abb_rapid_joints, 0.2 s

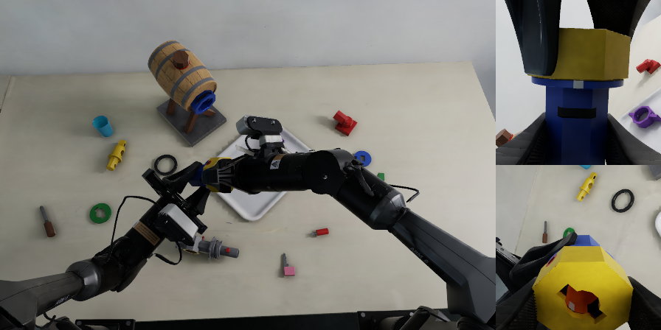R joints 40 89 -69 41 37 3, 271 37 267, 27 73 -63, 31 -69 -66, 62. L joints -33 88 -16 6 -67 45, 287 78 233, 76 -65 2, -41 -51 -76, 41. Camera 2 -4 857, 44 -1 -90, -3 -100 0
T_ROB_R: MoveAbsJ [39.9,89.3,-69.1,41.3,37.1,3.2], vmax, fine, tool0;
T_ROB_R: g_MoveTo 61.8;
T_ROB_L: MoveAbsJ [-33.2,87.6,-15.5,6.2,-66.8,45.3], vmax, fine, tool0;
T_ROB_L: g_MoveTo 40.9;

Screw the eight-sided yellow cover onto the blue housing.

T_ROB_R: MoveAbsJ [39.8,89.2,-69.3,41.5,37.3,4.1], vmax, fine, tool0;
T_ROB_R: g_MoveTo 51.6;
T_ROB_L: MoveAbsJ [-33.0,87.6,-15.6,6.6,-67.4,46.1], vmax, fine, tool0;
T_ROB_L: g_MoveTo 28.0;
